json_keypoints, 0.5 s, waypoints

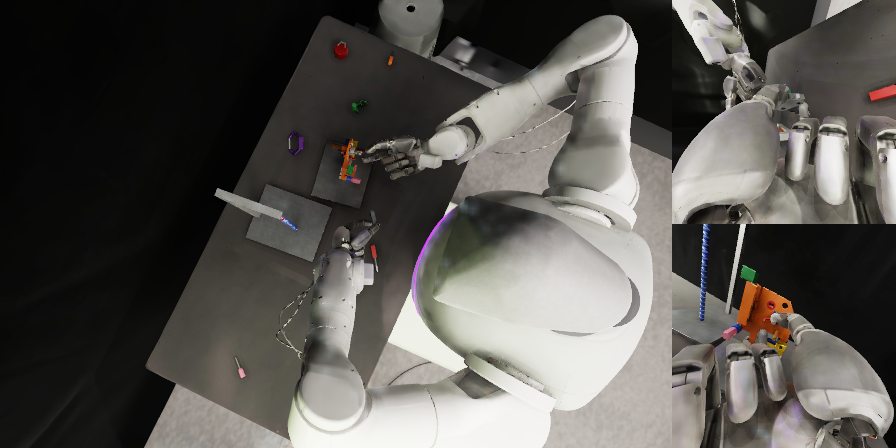R 390 -167 165, 78 58 22, 3 -40 92, 25, tips -52 -70 199, -49 -101 198, -29 -70 100, -9 -76 95, 8 -85 85. L 295 -19 116, -56 -73 -38, 45 11 -89, 27, tips -46 79 194, -44 115 194, -23 78 97, -4 79 90, 17 85 83. Camera 347 107 1089, 4 -9 -100, -90 -44 0
{"right": {"points": [295.9, -236.0, 138.3, 389.3, -157.5, 144.5, 390.8, -175.6, 186.1], "thumb": [-51.8, -69.6, 198.9], "index": [-48.6, -101.3, 197.9], "middle": [-29.2, -70.3, 100.1], "ring": [-9.1, -75.6, 95.2], "little": [8.5, -85.0, 84.8]}, "left": {"points": [362.7, 69.6, 161.9, 305.9, -15.9, 95.4, 284.6, -21.2, 137.2], "thumb": [-45.8, 79.1, 193.7], "index": [-44.5, 115.4, 194.3], "middle": [-23.4, 77.7, 97.2], "ring": [-3.7, 78.7, 90.5], "little": [16.5, 85.2, 83.2]}}

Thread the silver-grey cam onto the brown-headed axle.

{"right": {"points": [295.9, -235.5, 139.7, 389.4, -156.8, 143.8, 391.2, -175.2, 187.0], "thumb": [-51.7, -70.0, 198.8], "index": [-48.1, -100.3, 197.5]}, "left": {"points": [361.2, 75.4, 159.3, 301.1, -16.0, 109.1, 293.6, -18.9, 127.4], "index": [-44.5, 115.3, 194.2], "middle": [-23.5, 77.7, 97.1]}}
